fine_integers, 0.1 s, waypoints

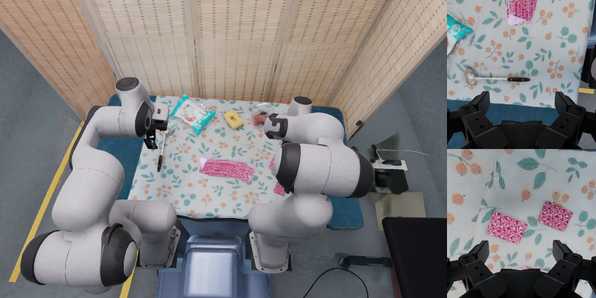R 364 -321 133, -21 2 -98, -98 3 21, 85. L 330 249 315, 2 -2 -100, -100 -1 -2, 85. Camera -179 -42 1205, 46 1 -89, 3 -100 0
36418,-32069,13295,20837,-21467,-2479,8467,32969,24925,31523,22320,-22018,451,8490

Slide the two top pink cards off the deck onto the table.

done
